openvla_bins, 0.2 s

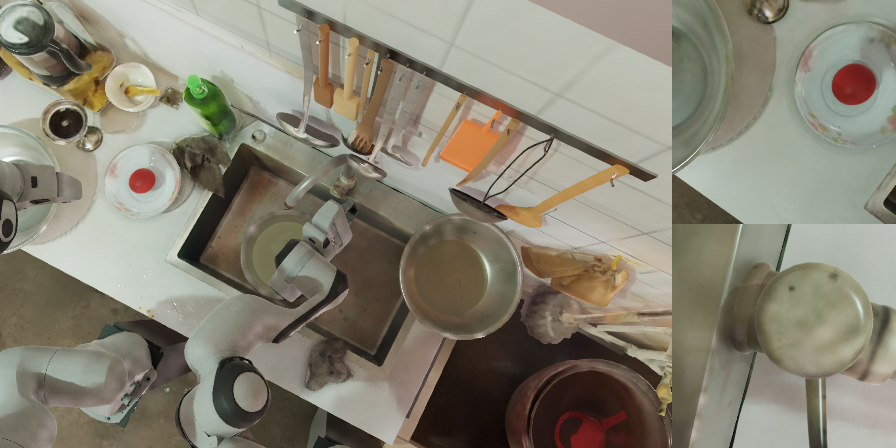R 40 -41 1412, 63 -75 22, -17 -40 -90, 34. L -599 -46 1123, 0 15 99, 99 -14 2, 77. Camera 1629, 0 -15 -99

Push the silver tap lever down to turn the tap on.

128 129 132 133 121 130 112 128 128 128 128 128 128 254
